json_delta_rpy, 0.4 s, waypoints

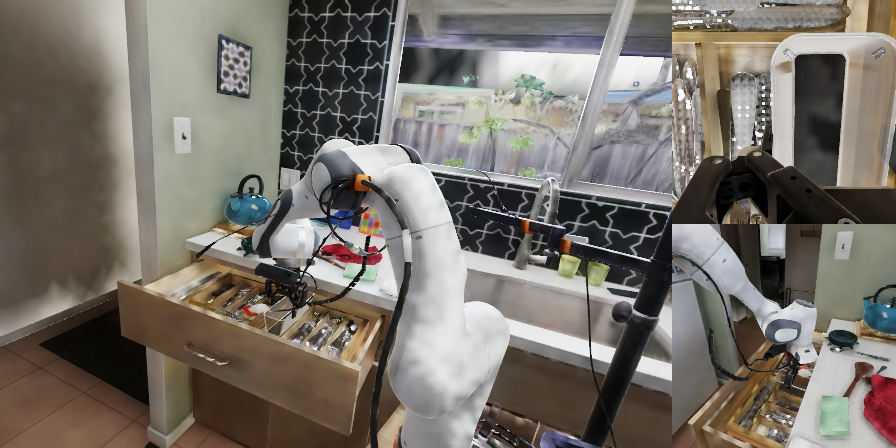R 576 -196 -110, -2 8 -100, 96 27 0, 76. Camera -108 482 490, 58 -77 -28, -77 -62 11

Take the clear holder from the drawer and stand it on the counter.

{"arm": {"position": {"x": -21.7, "y": 74.4, "z": 51.1}, "rotation": {"roll": 8.4, "pitch": 2.5, "yaw": -2.2}, "grip": 0.41}}
